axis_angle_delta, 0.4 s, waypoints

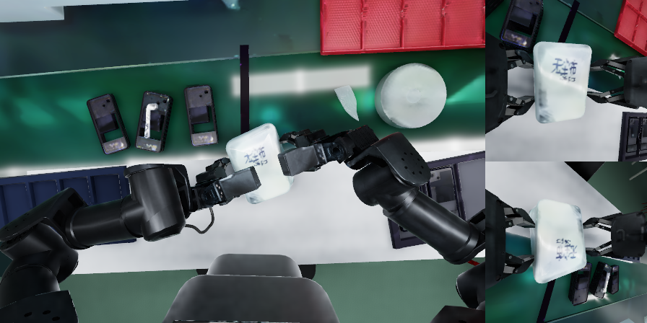R 226 -86 77, -15 52 -84, 95 30 1, 61. L 169 59 81, 13 -33 -94, -94 -35 -1, 62. Camera 276 -8 861, -9 5 -99, 0 -100 -5

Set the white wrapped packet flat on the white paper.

right position: -5.9 5.7 0.2; rotation: 0.72 0.31 0.62 3.3; gripper: 6.0
left position: -4.7 3.2 0.3; rotation: -0.92 -0.04 0.38 2.4; gripper: 6.1
